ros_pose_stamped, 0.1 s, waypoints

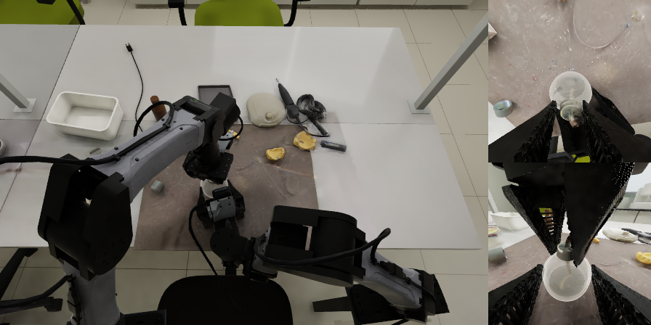R 304 72 31, 98 17 -6, 17 -99 1, 70. L 321 78 58, -2 0 -100, -39 -92 0, 40. Camera 9 33 714, 47 -5 -88, -12 -99 0
right_pose: {position: {x: 0.3042, y: 0.0724, z: 0.0309}, orientation: {x: -0.727, y: -0.066, z: -0.682, w: 0.053}}
right_gripper: {position: 0.0700}
left_pose: {position: {x: 0.3208, y: 0.0781, z: 0.0579}, orientation: {x: -0.980, y: 0.201, z: 0.008, w: 0.001}}
left_gripper: {position: 0.0399}

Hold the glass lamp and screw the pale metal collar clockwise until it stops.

right_pose: {position: {x: 0.3046, y: 0.0726, z: 0.0385}, orientation: {x: -0.723, y: -0.060, z: -0.686, w: 0.053}}
right_gripper: {position: 0.0649}
left_pose: {position: {x: 0.3221, y: 0.0758, z: 0.0784}, orientation: {x: -0.982, y: 0.190, z: 0.005, w: 0.001}}
left_gripper: {position: 0.0403}
